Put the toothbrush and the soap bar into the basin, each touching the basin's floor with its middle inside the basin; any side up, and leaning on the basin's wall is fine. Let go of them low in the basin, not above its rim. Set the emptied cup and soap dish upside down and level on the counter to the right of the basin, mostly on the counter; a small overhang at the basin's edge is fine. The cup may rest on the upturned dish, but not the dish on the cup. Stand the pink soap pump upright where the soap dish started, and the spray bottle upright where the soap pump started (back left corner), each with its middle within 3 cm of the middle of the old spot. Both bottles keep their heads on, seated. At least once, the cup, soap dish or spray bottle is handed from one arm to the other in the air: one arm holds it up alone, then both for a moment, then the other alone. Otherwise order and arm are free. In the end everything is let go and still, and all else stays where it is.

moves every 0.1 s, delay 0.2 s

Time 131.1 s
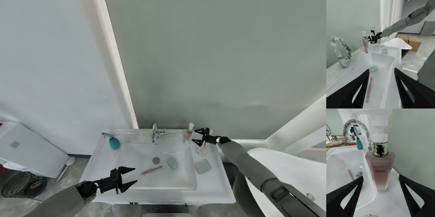C545 R565692366411520540541500591087e621635246 L466667291593517533534499406059e366596198 E500544

R515492493
R515490492
R516484491
R515487491
R516490495
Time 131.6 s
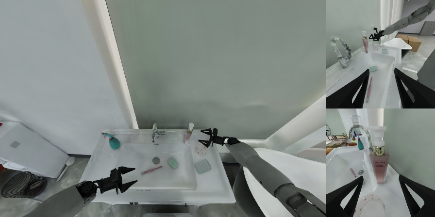C545 R574687362411520541541499591087e628632241 L466667291593517533534499406059e366596198 E500544

R508495497
R502500497e499502497
R498500498e496503498
R496500499
R498500499
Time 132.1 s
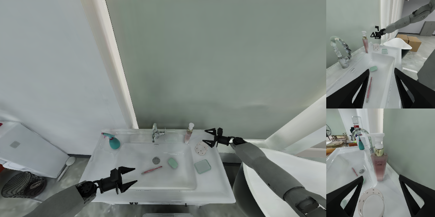C545 R580683360411520541541499591087e633630237 L466667291593517533534499406059e366596198 E500544

hold
hold
hold
hold
hold
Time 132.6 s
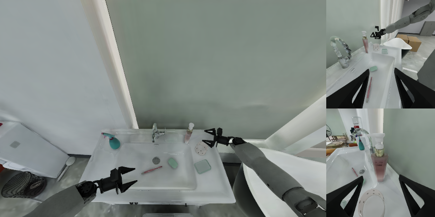C545 R579683360411520541541500591087e632631237 L466667291593517533534499406059e366596198 E500544

hold
hold
hold
hold
hold
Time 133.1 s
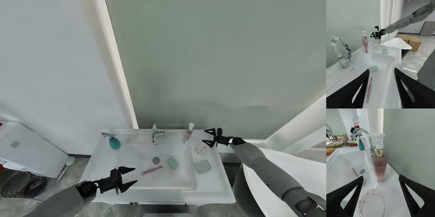C545 R579683360411520540541500591087e632631237 L466667291593517533534499406059e366596198 E500544

hold
hold
hold
hold
hold
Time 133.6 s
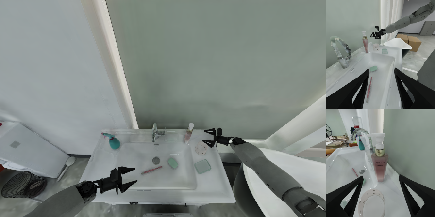C545 R579683360411520540541500591087e632631237 L466667291593517533534499406059e366596198 E500544

done
